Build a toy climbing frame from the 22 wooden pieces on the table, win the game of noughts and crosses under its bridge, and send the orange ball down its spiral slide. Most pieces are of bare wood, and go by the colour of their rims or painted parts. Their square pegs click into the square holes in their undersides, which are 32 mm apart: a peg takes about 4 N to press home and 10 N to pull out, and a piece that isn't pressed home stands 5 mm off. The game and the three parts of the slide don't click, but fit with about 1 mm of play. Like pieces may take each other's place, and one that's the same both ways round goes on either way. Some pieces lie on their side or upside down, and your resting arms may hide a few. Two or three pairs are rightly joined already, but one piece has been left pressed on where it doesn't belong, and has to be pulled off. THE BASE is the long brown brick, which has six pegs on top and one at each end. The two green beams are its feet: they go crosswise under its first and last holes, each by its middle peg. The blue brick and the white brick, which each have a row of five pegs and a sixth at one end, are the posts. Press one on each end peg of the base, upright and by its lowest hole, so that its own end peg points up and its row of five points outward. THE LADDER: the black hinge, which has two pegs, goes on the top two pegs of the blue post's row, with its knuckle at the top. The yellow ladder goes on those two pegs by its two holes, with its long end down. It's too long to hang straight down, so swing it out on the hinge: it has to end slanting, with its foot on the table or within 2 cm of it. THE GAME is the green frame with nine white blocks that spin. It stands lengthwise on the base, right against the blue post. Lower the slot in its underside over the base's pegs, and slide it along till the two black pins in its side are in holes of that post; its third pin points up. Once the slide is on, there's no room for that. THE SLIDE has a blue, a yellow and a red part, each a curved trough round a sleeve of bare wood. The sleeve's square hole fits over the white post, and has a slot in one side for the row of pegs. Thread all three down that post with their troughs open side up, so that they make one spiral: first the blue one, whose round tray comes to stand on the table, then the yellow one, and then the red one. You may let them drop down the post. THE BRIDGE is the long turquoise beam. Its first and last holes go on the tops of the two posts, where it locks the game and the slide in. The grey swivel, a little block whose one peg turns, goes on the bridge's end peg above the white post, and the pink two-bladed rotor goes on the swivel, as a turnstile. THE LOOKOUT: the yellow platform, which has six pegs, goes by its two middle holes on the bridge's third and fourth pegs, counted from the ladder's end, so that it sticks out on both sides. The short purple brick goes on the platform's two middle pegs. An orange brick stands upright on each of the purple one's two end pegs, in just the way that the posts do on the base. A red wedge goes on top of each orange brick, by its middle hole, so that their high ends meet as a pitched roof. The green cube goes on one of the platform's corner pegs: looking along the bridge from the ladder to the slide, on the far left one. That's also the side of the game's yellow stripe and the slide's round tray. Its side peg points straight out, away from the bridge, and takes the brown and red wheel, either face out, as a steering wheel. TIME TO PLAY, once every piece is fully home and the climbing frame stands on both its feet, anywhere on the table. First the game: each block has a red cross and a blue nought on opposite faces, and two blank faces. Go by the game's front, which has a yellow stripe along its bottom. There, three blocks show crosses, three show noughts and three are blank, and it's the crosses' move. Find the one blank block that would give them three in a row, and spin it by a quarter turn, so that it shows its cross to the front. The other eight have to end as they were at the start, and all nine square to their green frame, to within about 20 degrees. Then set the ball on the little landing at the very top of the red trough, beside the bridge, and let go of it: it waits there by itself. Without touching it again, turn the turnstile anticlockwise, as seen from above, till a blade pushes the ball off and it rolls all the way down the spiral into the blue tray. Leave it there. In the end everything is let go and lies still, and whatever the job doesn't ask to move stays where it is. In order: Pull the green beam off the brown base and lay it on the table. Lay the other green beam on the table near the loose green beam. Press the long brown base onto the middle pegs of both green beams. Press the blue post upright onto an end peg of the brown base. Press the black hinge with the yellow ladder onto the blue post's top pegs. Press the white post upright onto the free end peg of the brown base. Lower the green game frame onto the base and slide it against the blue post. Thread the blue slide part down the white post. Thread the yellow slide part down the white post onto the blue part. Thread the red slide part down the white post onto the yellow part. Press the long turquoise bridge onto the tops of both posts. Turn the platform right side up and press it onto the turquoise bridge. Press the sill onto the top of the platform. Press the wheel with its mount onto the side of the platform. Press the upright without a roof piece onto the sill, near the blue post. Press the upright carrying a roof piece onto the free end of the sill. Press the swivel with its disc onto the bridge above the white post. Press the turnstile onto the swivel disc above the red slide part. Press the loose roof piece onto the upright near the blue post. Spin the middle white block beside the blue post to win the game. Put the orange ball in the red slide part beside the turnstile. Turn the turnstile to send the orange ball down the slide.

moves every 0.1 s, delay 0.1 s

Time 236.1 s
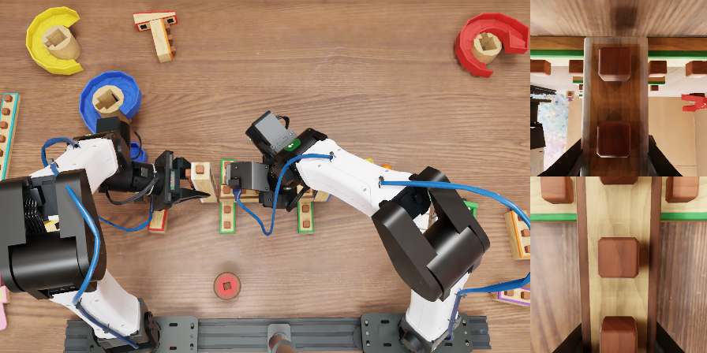C572 R499721311476597499499500600031 L472708311586551503496500600031

R489495499500498505490 L510493500500500494490
R477489496499496510490 L519487498500501489490
R469484493498494513490 L524481497500501485490
R460479491498492517490 L527476497500501481490
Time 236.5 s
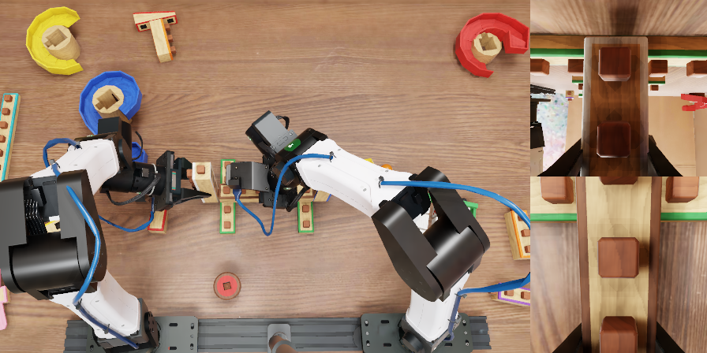C572 R499721311476597499498500600031 L473708310586550503496500600031

R456478490497492519490 L525474497499501481490
R453476489497492520490 L526472497499501479490
R453476489497492520490 L526472498499501479490
R453476489497492520490 L526472498499501480490
R463481492497494516490 L520478499499501484490
R471486494498496512490 L515483500500500488490
R477489495498497510490 L512487501500500490490
R482491496498498508490 L510490501500500492490
R485493497499499507490 L508492501500500494490
R485494498499499506490 L507492501500500494490
R489495498499499505490 L506494501500500496490
R491497498499500504490 L504496501500500497490
R494498499499500503490 L502497501499500498490
R496499499499501502490 L501499501499500499490
R499501500499501501490 L499500503500499500490
L498501503
R499500500 L499500502
R500500501
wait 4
L499500501500500500523
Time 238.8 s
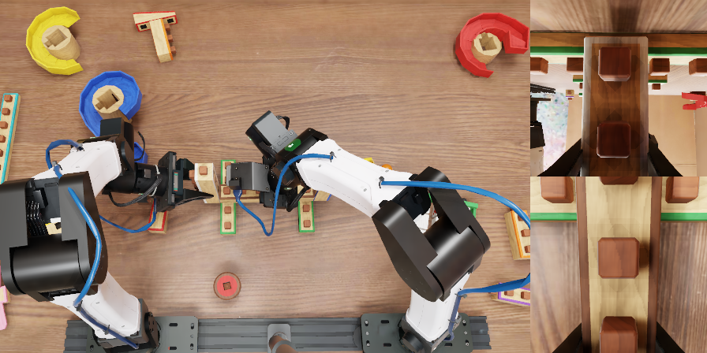C572 R499721311476597499497500600031 L473708310587550503496500600031

L499500501500500501523
L500500501500500501519
hold
L499501501
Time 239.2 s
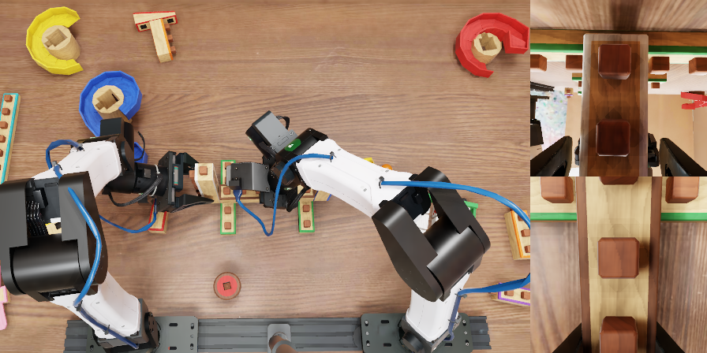C572 R499721311476597499497500600031 L473707310587549503495501600053

L498501501
L499501501
hold
hold
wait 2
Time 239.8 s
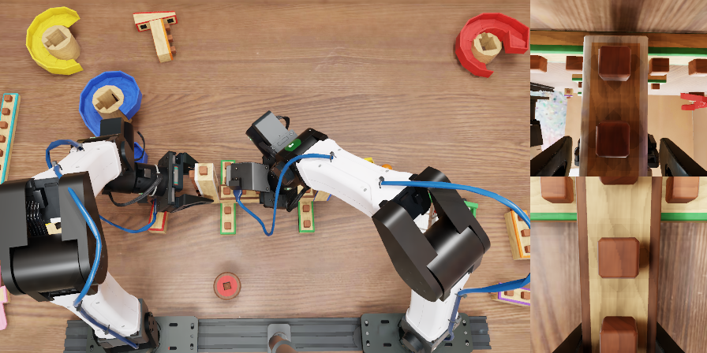C572 R499721311476597499497500600031 L473708310587550503495501600053

hold
hold
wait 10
R499500499500500500519
R499500499500500500519
